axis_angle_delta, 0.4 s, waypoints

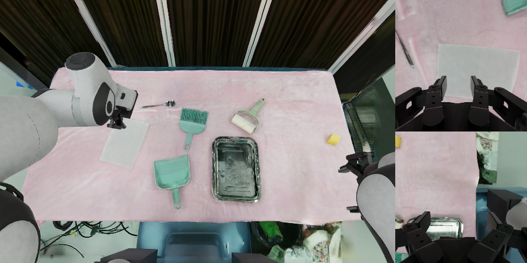R 288 -386 298, -1 1 -100, -100 0 1, 85. L 545 281 124, 1 0 -100, -99 15 -1, 37. Camera 195 -17 850, 39 2 -92, 4 -100 -1

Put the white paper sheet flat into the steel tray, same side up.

right position: -1.8 -3.2 0.1; rotation: -0.52 0.40 0.75 1.3
left position: 4.1 0.4 -4.1; rotation: -0.09 0.13 -0.99 3.2
